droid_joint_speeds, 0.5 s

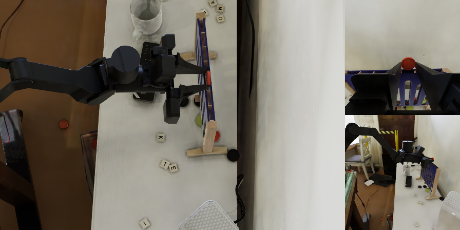R joints -1 133 81 44 12 2, 633 -48 268, 97 -23 -13, -23 -97 -1, 28. Camera 437 -463 1430, 9 29 -95, 96 -29 0

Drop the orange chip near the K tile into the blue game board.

[0.00, 0.03, 0.00, 0.03, 0.00, 0.00, 0.73]
